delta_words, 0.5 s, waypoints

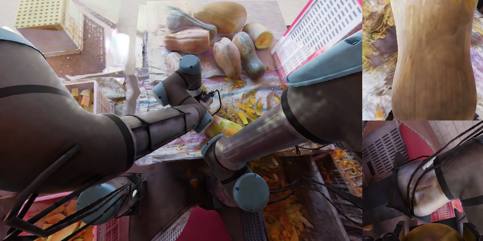R 320 664 90, -66 38 -65, -52 -85 3, 77. L 98 731 301, 18 97 -17, -67 -1 -74, 84. Camera 800, 3 94 33, 100 -3 0

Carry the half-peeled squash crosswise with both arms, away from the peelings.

R left 119 up 15 away 30 ccw 25 close 37 L left 183 up 18 near 83 ccw 25 tipright 1 close 40
